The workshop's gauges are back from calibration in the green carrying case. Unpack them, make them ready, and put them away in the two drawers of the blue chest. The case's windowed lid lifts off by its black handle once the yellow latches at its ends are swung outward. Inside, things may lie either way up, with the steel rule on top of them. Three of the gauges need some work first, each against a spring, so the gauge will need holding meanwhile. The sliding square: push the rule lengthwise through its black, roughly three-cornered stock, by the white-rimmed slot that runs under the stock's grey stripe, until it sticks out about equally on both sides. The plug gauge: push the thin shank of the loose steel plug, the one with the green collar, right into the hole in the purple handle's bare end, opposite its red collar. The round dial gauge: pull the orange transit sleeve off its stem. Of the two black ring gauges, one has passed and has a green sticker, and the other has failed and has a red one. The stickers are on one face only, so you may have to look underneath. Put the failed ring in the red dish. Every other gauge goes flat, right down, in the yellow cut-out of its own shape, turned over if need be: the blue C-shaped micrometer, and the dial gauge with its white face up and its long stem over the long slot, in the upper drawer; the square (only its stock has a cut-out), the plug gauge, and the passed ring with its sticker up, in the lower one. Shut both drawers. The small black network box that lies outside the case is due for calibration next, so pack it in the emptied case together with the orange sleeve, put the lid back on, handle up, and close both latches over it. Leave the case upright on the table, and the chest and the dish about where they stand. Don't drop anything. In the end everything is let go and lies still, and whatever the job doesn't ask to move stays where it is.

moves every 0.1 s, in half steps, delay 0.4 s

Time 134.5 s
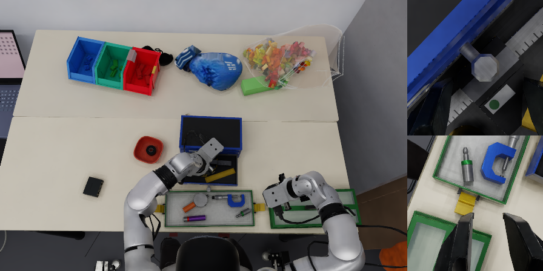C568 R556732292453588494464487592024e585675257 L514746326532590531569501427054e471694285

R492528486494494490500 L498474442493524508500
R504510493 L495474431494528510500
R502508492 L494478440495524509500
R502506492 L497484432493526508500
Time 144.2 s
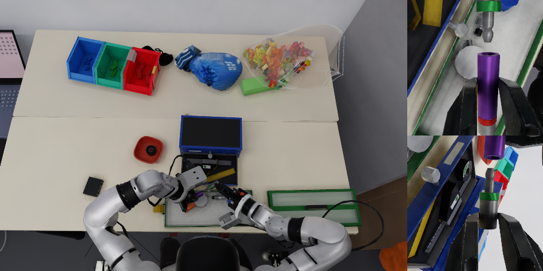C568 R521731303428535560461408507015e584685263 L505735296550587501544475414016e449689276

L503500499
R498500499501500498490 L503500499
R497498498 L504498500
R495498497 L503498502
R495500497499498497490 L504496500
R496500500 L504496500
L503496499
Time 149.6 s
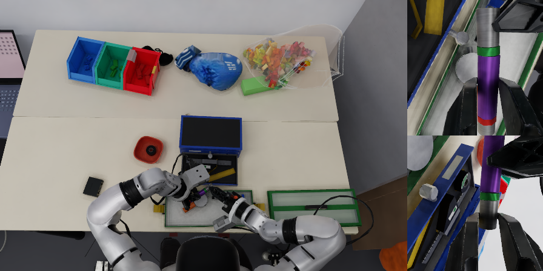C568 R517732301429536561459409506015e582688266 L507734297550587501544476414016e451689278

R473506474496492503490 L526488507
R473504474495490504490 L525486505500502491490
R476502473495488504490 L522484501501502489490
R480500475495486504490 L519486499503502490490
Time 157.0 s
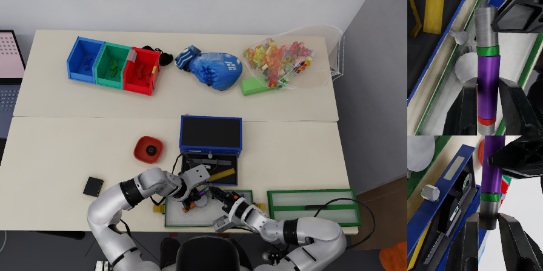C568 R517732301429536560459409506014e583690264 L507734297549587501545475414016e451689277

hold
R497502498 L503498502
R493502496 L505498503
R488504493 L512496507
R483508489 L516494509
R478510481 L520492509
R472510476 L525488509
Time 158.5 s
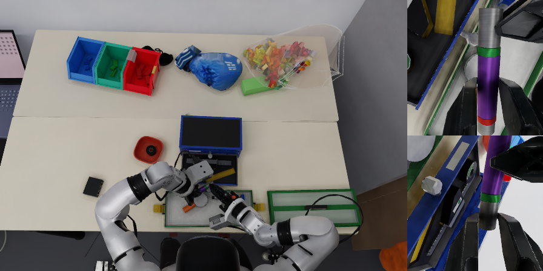C568 R517734304438536570457410507014e581694267 L507736300542591499548478415016e455689280

R473496467492478507490e509500489 L523480496507502483490
R479496472492480507490e509500487 L517482498507502483490
R483494477493484508490 L513484498505502487490
R487494482495484504490 L509488496504502489490
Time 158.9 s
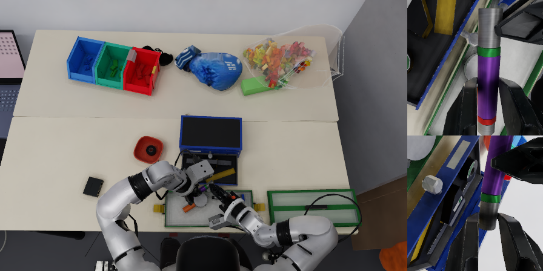C568 R517734304437536569456410507014e581694267 L507736300542591499547477415016e456689281

R490498485495488504490 L508492498504502493490
R493498487495490504490 L505494496504502493490
R498496492498494503490 L497496496
R498496495498494503490 L497498496
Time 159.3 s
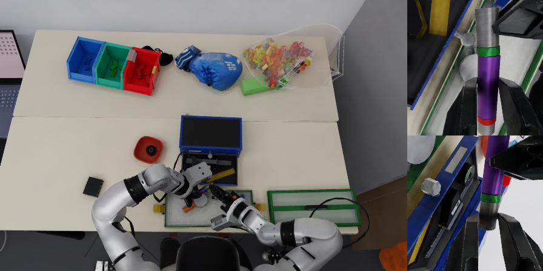C568 R517733303433536565458410506014e583693264 L507735299547588500545476414016e453689279

R497498496 L499498497
hold
hold
hold
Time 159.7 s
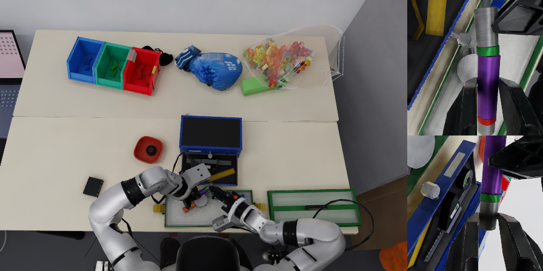C568 R517732302430536562459409506014e584692263 L507735298549587501544476414016e452689278

hold
R498500499500500500514
R498500499500500500511
R501500498500500500508
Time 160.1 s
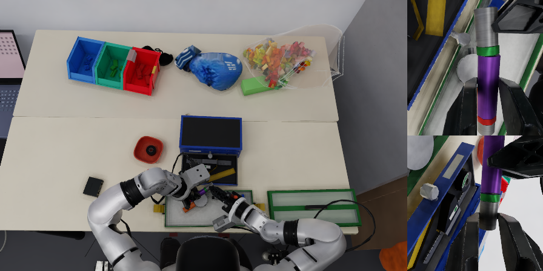C568 R517732302429535561459409506014e584691263 L507734298550587501544476413016e451689278

R518502508500506496500 L490506497496500507490
R537496495498506495500 L498510508499500511490
R550490480497502494500 L510510519501502514490
R564494476483498490500 L527516538508506523490
R569502479471492486500 L534522555512508532490
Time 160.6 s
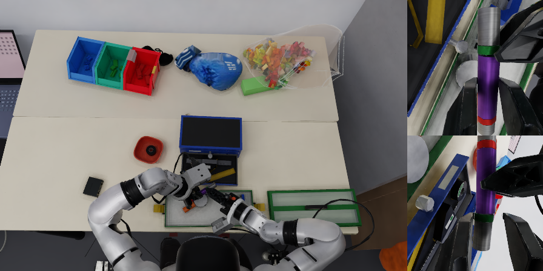C568 R515731300426534558461408505024e584691263 L508734298552586502543476413016e452689278

R574510486461492483500 L537526566512508536490
R576514492458492481500 L532528575513504539490
R554512493468494487500 L514522558511500529490
R561510497468496487500 L511524559511500529490
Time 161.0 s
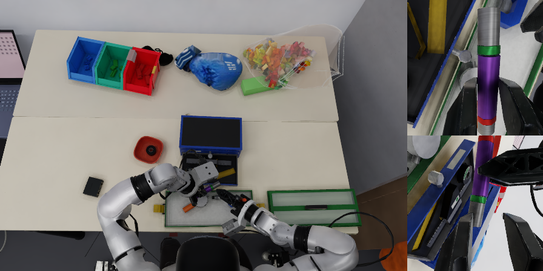C568 R524729298428539558457410507024e587684256 L513735301545589501540481410016e459688282

R573510499465496485500 L514526561510502531490
R589506504462496481500 L517540553512504525490
R590504499460496482500 L490548547511498517490
R559500501474498490500 L474532534509494509490
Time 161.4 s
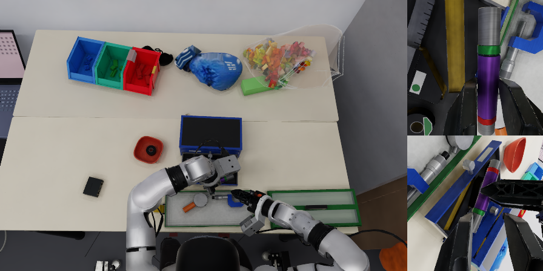C568 R534729296429556543447418520024e589677249 L521738309529596503537492407016e478685286

R554498502475498491500 L484514521505498507490
R552500501478498490500 L484502516506498506490
R555498503478498490500 L483502514506496506490
R540500502485502494500 L485500510504498505490
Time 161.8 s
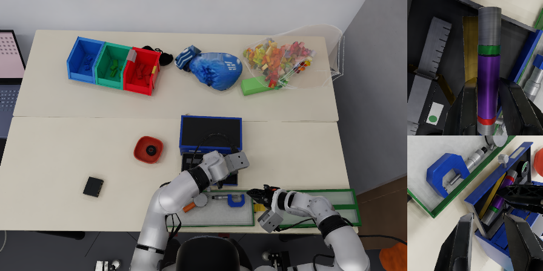C568 R547730296435571527437429533024e588677250 L526745315519598505534499406016e491686284

R535498503487504495500 L489500508503498504490
R532500504487504495500 L490502506
R532498504489504496500 L494500506
R529500505490504497500 L495500504
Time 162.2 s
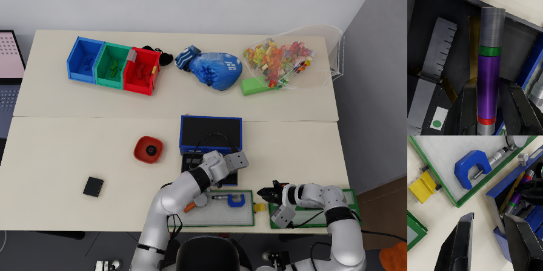C568 R555730295438577515431438538024e587677254 L525746316518598507534500406016e491687284

R528498504490504497500 L498500503
R525498505490502497500
R525498505493504496500
R523498504493504496500
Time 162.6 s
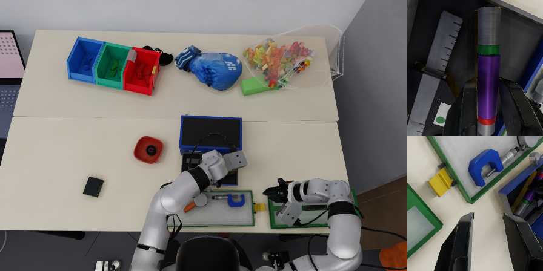C568 R559730295441580508429443542024e586678258 L524746317517598507535501406016e491687284

R518498505497504498500
R510498506
R509500505501506498500
R506500506501506498500
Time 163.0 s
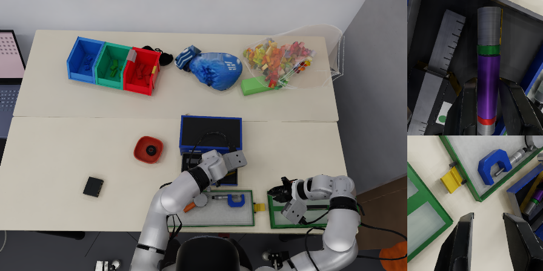C568 R562730294442582502427447543024e584679261 L524746317517598508535501406016e491687284

R506500506501506498500
R508500507501506498500
R508500507502506501500
R505500503
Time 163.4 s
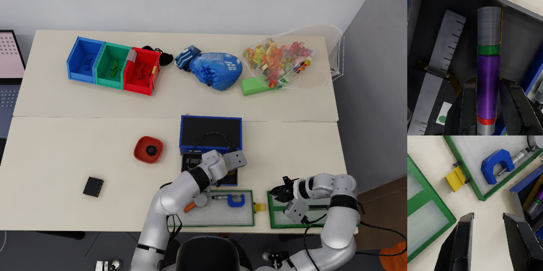C568 R563730294443582501427448544024e584679262 L524746317517598508535501406016e491687284

hold
hold
hold
hold
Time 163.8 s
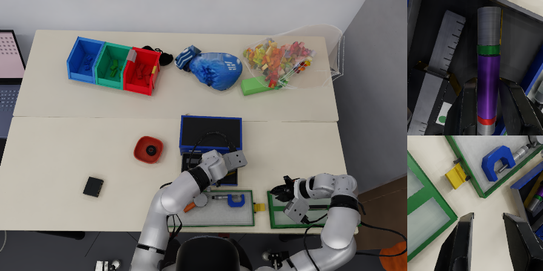C568 R564730295443582503428448545024e584679262 L524746317517598508535501406016e491687284

hold
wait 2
L498500499499500502490
hold
L497504496500500504490
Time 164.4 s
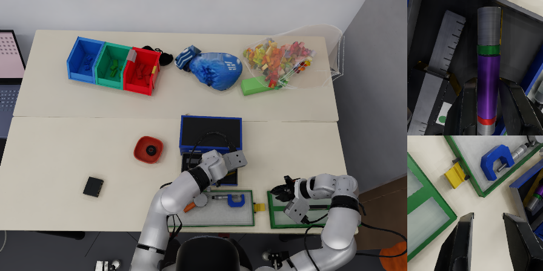C568 R564730295442582503428448545024e584679261 L524746317517598508535501406016e491687284

L496506495499500506490
L497506494499502506490
L495504497497500505490
L497504498
L497504501
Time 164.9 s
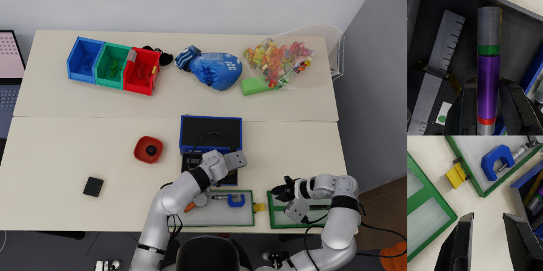C568 R564730295443582503428448545024e584679261 L524746316515599507534502406016e492687284

L497506501
L499508502
L498512499
L498514499
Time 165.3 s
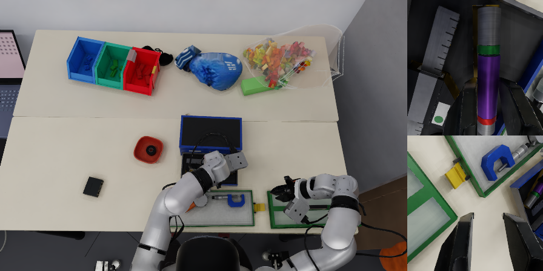C568 R564730295443582503428448545024e584679261 L523747316513599506534502406016e493688284

L497510498
L497506501
L497506498
L496506500
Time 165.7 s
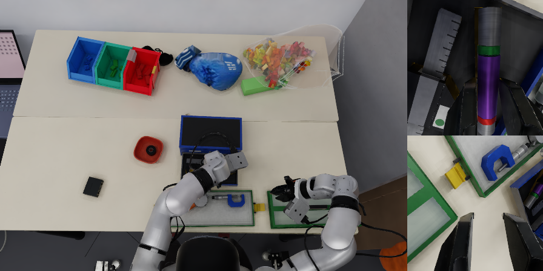C568 R564730295443582503428448545024e584679261 L524747316513599506534502406016e494688283

L497504498
L497504496
L497504498
L497504498
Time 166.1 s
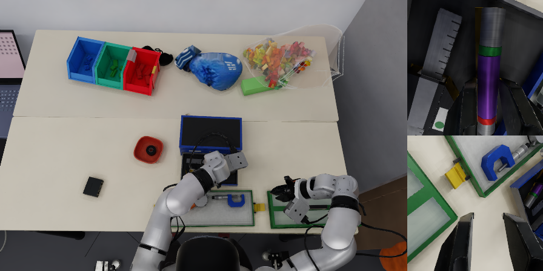C568 R564730295443582503428448545024e584679261 L524748317513599507534502406016e494689283

L498502499
L498500499
L497494501
L500488500
L499488502503500499490
L501486503
L502488501504496493490
L507488499504496489490
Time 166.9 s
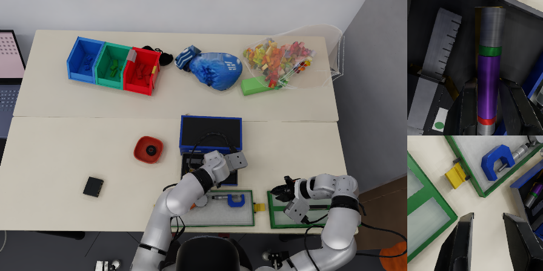C568 R564730295443582503428448545024e584679261 L524748316513599506534501406016e494689283

L509490496501498489490
L512492495502500492490
L513494498
L512496500
